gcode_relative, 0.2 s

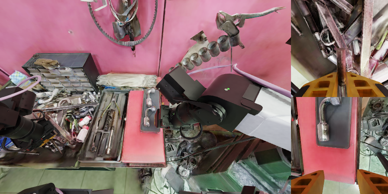R 235 -67 179, 26 24 -93, 2 -97 -24, 39. L 195 381 111, 13 18 -97, 79 -61 -1, 9. Camera 57 1 557, 61 1 -79, 1 -100 -1

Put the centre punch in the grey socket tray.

T1 G91 G1 X0.0 Y0.0 Z0.0 A0.0 B0.0 C0.0 S39.6
T2 G91 G1 X23.5 Y-48.7 Z5.1 A0.8 B-2.0 C-12.9 S0.0
